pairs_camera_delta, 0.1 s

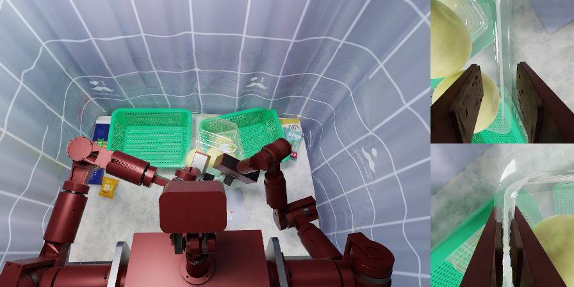R 35 111 1068, -36 22 91, -86 -44 -24, 3. L -51 108 1026, 9 9 99, -33 94 -5, 22. Camera 1187, 2 -35 -94

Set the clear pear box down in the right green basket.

R: position x=+14 y=-17 z=+6 rotation rx=-0.6 ry=+3.4 rz=+6.1 grip=-3 | L: position x=+0 y=+0 z=+0 grip=-1
